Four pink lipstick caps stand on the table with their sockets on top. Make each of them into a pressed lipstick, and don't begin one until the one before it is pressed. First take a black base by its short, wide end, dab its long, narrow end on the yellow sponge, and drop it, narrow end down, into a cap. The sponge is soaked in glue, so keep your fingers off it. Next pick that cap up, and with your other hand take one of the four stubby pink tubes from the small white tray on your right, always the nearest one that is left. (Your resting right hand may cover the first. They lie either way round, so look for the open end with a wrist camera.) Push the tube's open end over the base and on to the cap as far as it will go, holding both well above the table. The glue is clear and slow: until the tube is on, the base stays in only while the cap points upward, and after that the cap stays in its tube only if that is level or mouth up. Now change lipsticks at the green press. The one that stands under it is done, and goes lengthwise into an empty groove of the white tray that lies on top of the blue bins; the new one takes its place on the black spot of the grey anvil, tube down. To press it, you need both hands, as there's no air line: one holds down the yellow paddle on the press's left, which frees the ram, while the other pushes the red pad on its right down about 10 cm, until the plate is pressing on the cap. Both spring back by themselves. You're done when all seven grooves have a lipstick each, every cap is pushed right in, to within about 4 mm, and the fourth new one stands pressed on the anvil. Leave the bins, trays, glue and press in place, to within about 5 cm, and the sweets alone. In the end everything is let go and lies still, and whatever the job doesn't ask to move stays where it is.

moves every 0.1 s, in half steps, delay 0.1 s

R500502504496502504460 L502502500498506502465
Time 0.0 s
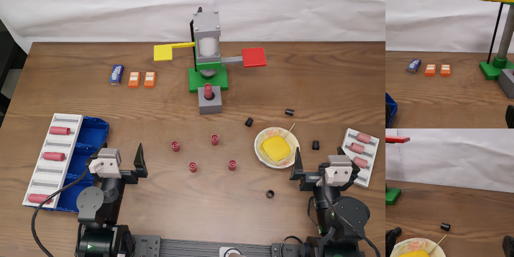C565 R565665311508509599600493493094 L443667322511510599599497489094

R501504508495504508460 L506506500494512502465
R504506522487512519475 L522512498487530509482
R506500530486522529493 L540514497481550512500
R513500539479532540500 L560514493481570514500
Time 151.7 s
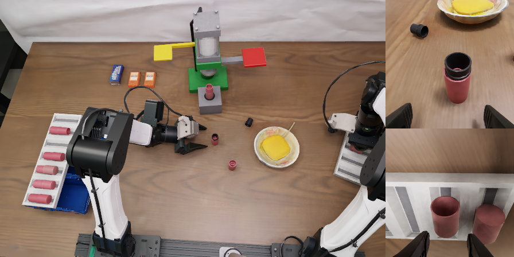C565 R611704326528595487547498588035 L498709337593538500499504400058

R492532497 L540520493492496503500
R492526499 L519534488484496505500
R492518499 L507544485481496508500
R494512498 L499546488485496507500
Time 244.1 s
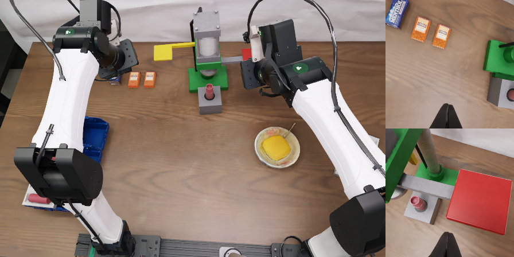C565 R527649364482575563597502525000 L450653373511586549597479516000

R526466554498506494500 L619428533541570531500
R519466533 L588450525532552525500
R514468519508500497500 L562472519522538520500
R511472509508500497500 L529484512513522513500
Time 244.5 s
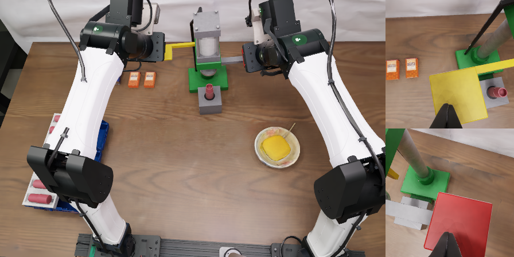C565 R529648371485579559598502522000 L469645378519579559597492479000

R511474507506500498500 L513480509511510507500
R511474507506500498500 L508476505510506503500
R511474507506500498500 L508474505510502501500
R510482505 L508476505510502501500
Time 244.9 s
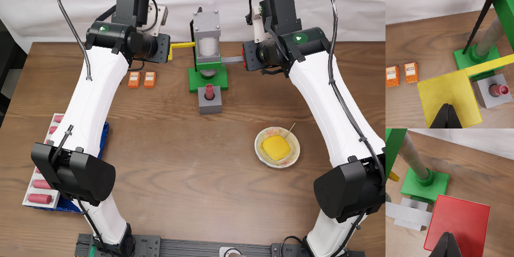C565 R529646372486579560598501522000 L470646378520579558596496472000

R506490502 L508474505510502501500
R504496500 L506478502508502499500
R500496500 L502482500
L500488498
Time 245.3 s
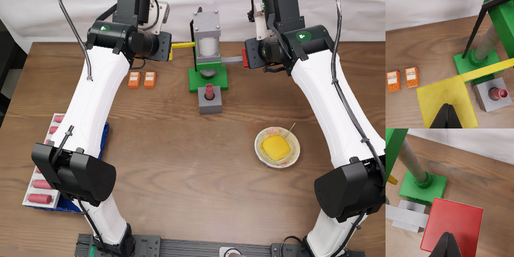C565 R530645372486578561598500522000 L471644379520577560596498471000

L500490498
L500490496
L500492496
L500492496
L500492496
L500492496
L500494496
L500494496
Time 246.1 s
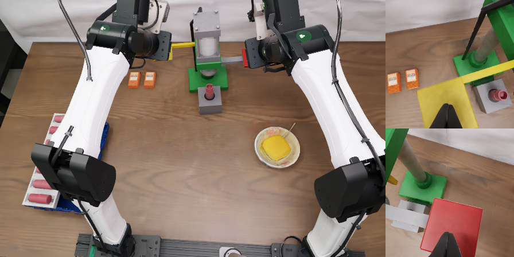C565 R530644372486578561598500522000 L471644379520576561596498471000

hold
hold
L500506500
L500506500
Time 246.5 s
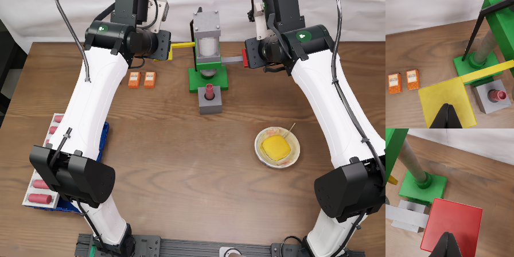C565 R530644372486578561598500522000 L471642379520576562596498471000

L500506500
L500504500
L500504500
L500504500
L500504500
L500504500
L502520500
L504536500
L508564497
L510580495
L507576493
